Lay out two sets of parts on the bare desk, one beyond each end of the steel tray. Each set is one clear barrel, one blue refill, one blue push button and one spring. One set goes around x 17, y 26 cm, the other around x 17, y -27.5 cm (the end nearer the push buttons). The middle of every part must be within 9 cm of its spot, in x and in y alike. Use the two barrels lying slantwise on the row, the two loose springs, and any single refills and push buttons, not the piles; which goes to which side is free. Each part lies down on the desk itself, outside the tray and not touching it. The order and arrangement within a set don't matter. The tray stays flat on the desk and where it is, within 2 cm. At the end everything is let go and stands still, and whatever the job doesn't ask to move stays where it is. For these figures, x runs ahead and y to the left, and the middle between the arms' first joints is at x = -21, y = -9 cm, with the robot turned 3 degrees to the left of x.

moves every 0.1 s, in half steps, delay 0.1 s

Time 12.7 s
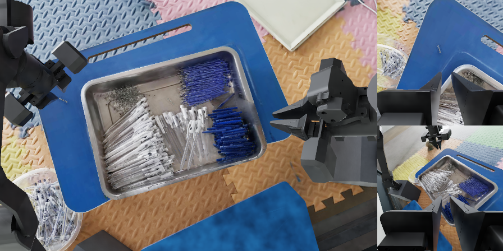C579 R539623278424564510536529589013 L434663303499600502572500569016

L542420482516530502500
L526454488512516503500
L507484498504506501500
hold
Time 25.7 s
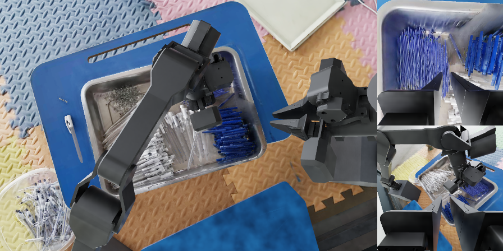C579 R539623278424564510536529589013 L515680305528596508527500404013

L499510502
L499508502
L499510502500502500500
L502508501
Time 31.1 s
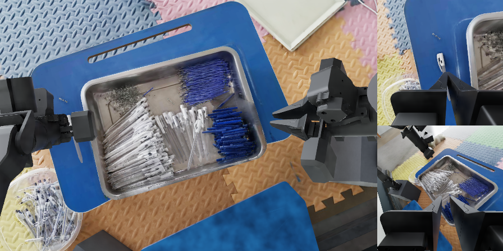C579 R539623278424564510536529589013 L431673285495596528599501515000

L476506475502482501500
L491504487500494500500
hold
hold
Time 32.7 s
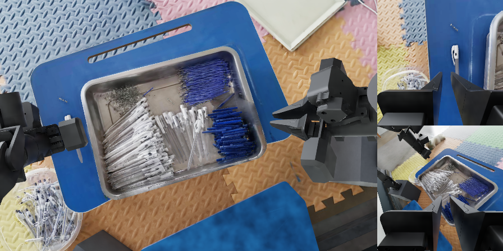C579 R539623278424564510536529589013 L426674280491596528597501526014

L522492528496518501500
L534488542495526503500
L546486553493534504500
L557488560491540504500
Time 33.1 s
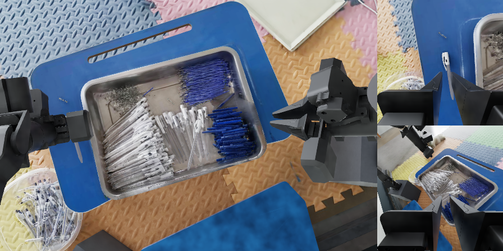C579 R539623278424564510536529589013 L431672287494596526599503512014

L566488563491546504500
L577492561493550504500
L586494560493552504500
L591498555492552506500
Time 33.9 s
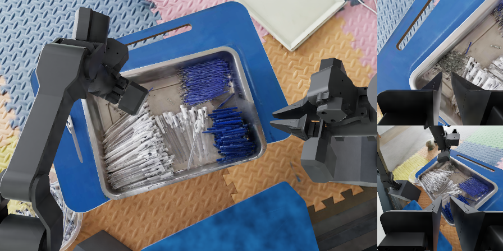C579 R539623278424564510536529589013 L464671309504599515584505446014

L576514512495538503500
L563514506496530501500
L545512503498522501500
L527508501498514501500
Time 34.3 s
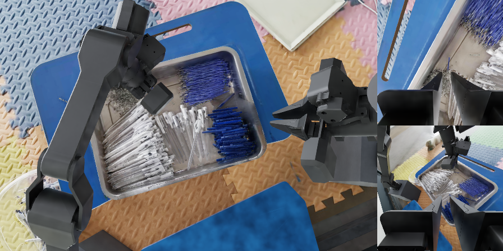C579 R539623278424564510536529589013 L478674311506599511569504427014

L513504499498506501500
hold
hold
hold
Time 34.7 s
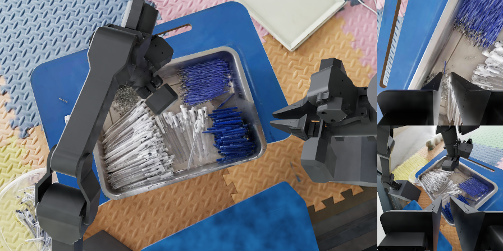C579 R539623278424564510536529589013 L480675312506599509565504424014

hold
L500504500
L500508500501500498500
L500510500
L501510502501502498500
L502510501
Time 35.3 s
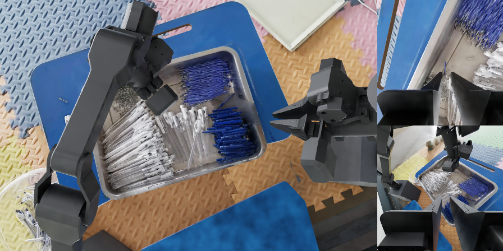C579 R539623278424564510536529589013 L480676312506599509565503424014

L502508501
L502510501501502498500
L501508502
L499510502
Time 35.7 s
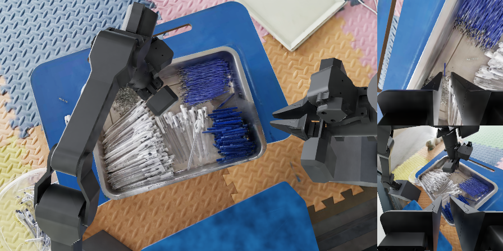C579 R539623278424564510536529589013 L481678312507599509565503424014

L499508502501500498500
L502512501
L501508502
L500506500499502498500
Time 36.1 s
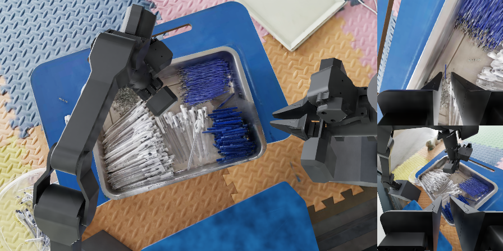C579 R539623278424564510536529589013 L481680312508599510565502424014

L500510500
L502512501
L500510500
L500510500
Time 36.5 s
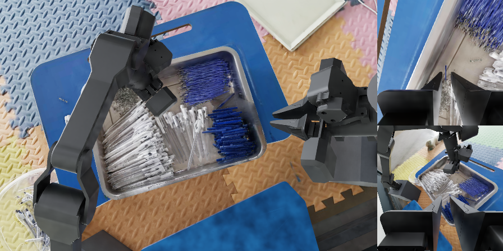C579 R539623278424564510536529589013 L481682312509599509564501423014

L502510499
L500508500
L502510501
L502510501
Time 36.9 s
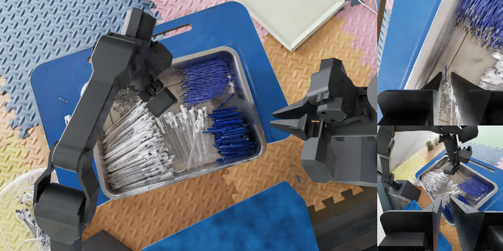C579 R539623278424564510536529589013 L481684312509599509564501423014

L500510500
L499510502501500498500
L499510502
L502506501
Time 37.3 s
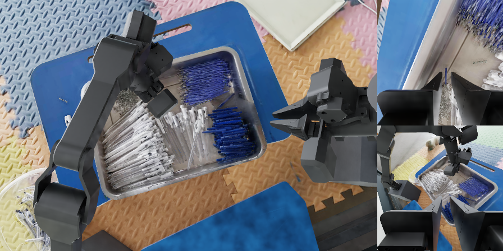C579 R539623278424564510536529589013 L481685312510599509564501423014

L501506498
L500508500
L500506500
L500506500
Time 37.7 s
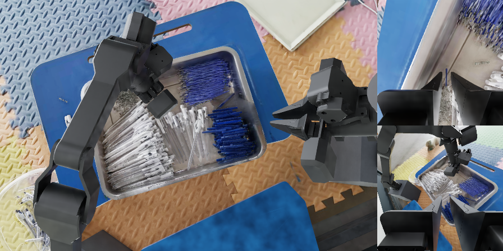C579 R539623278424564510536529589013 L481687312510599509564500423014

L501508498
L500508500
L500506500
L500506500
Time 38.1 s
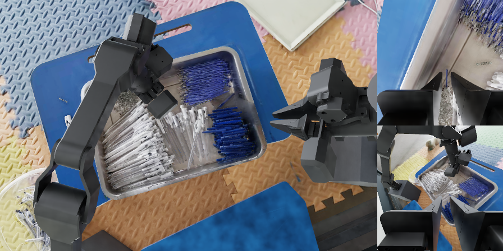C579 R539623278424564510536529589013 L481688312510599509564500423014

L502506501
L500506500
L500500500
hold
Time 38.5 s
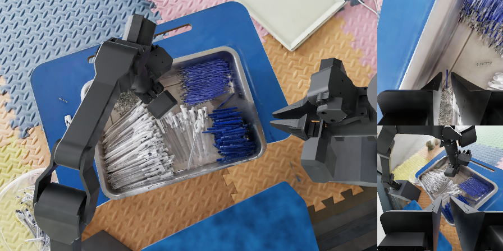C579 R539623278424564510536529589013 L481688312510599509564501423014

hold
hold
hold
L500502500500500500486
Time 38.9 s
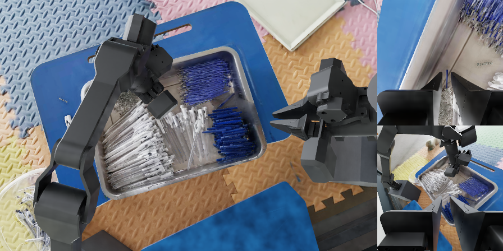C579 R539623278424564510536529589013 L481688312510599509564500423014

L500500500500500500486
hold
hold
L505496505
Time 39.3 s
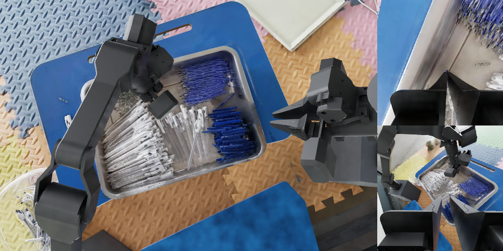C579 R539623278424564510536529589013 L481688312511599509564500423000

L512490509
L517478513
L519468513
L517450513507500498500
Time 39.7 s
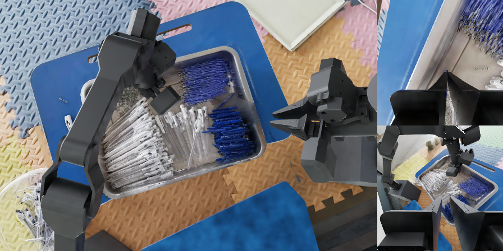C579 R539623278424564510536529589013 L483686314510599509564500423000

L516438510514500495500
L502420501516500494500
L490408491514500495500
L492444492507500498500
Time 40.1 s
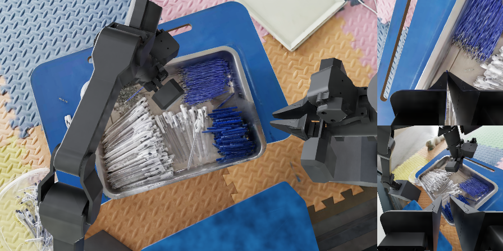C579 R539623278424564510536529589013 L485672316513598517564505423000

L499480496
hold
hold
hold
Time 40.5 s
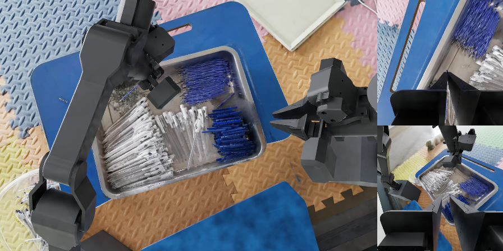C579 R539623278424564510536529589013 L484668315513597519565506424000

hold
L490500497500496500500
L459502498498480499500
L417506495494460498500
L378508491492440498500
L353512476492428498500
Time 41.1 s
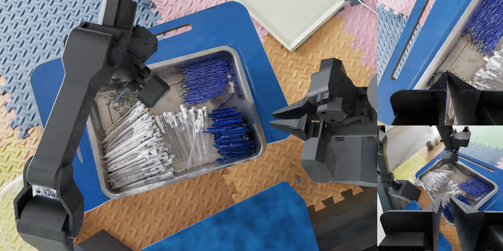C579 R539623278424564510536529589013 L473668314511598519577504437000

L343518459492420498500
L342522442490416497500
L351524428492416498500
L372524421495422497500
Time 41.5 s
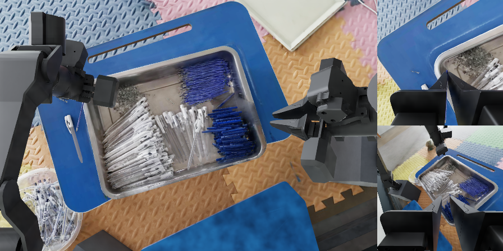C579 R539623278424564510536529589013 L442671305501599516599501487000

L396522425495434497500
L424518437496448499500
L457512460498468499500
L484506483500488500500
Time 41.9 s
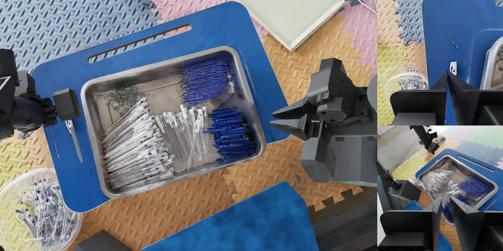C579 R539623278424564510536529589013 L423674291495599513596501529000

L495500495
hold
hold
hold
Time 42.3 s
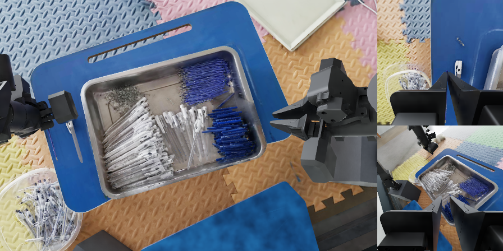C579 R539623278424564510536529589013 L422675290494599513595501532000

hold
L499518502
L499556504
L499586502
L502574501
L502534501
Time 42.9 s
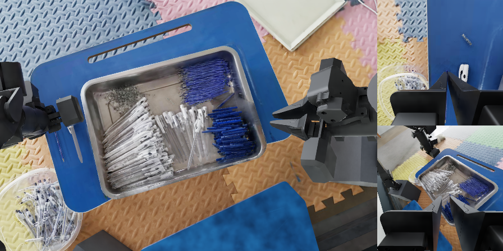C579 R539623278424564510536529589013 L422686290494599512595501532000

L499506502
hold
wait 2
L500500500500500500514
L500500500500500500513
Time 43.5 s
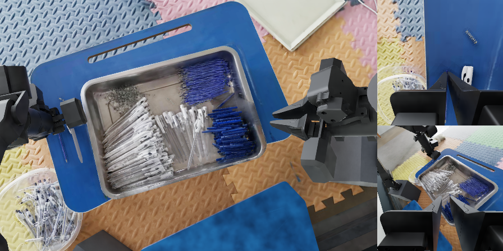C579 R539623278424564510536529589013 L422688290494599512595501532001

L500498500500500500511
hold
L500478500
L500462500
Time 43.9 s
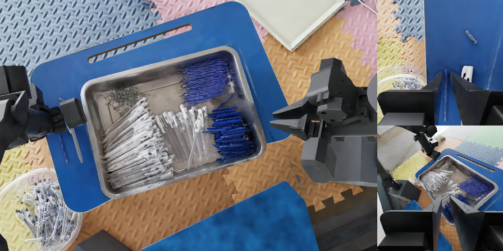C579 R539623278424564510536529589013 L422688290494599513595501532013

L485428486
L471408468
L461396459
L461396459
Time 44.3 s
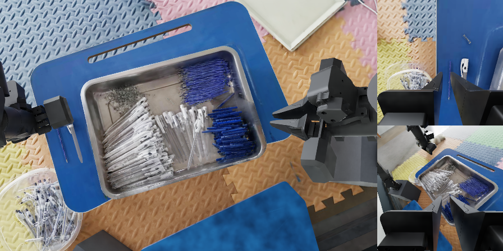C579 R539623278424564510536529589013 L418673286494599513595501532013

L477438475
L494478492
hold
hold
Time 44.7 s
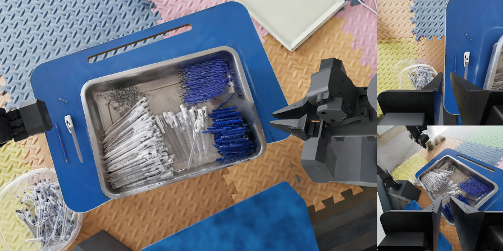C579 R539623278424564510536529589013 L415662282494599513595501532013

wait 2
R496500501
R486504507499502496500
R470510513498506491500
R454516519497508487500
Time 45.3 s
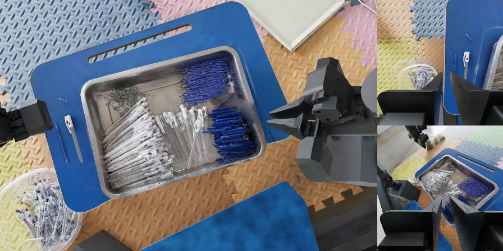C579 R536624279425566510538529588013 L415662282494599513595501532013

R440528524498510483500
R431538527499512481500
R425550532498514477500
R420564537498514475500
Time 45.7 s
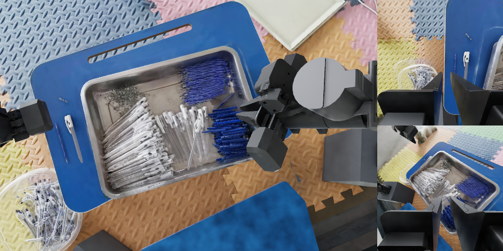C579 R525630283434574514546525585013 L415662282495599513595501532013

R420576539498514475500
R421590539498516475500
R428598537498516475500
R437602535500514475500
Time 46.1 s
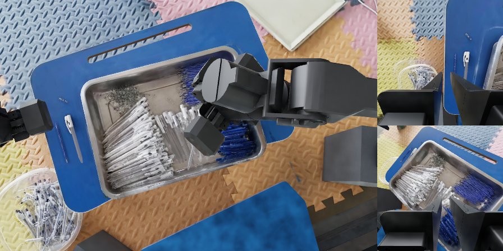C579 R509646290450585519558516580013 L415662282495599513595501532013

R446604533500514475500
R457602530500512477500
R468592527501510482500
R476578521502508486500
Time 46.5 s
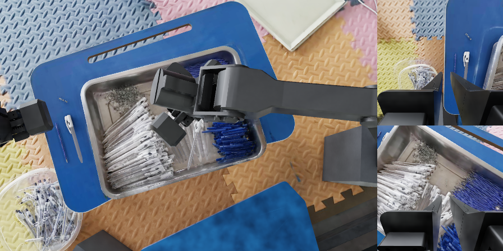C579 R499667296467592523567506574013 L415662282495599513595501532013

R483558516501508490500
R491536510500504494500
R497514503
hold
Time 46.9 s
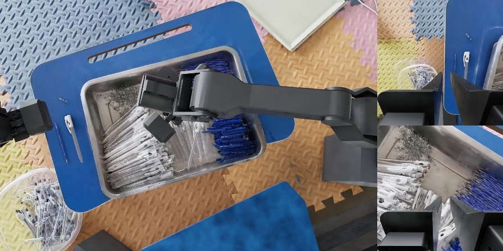C579 R497678299474594524570501571013 L415662282495599513595501532013

hold
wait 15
R497502503
R495504503
R497506505
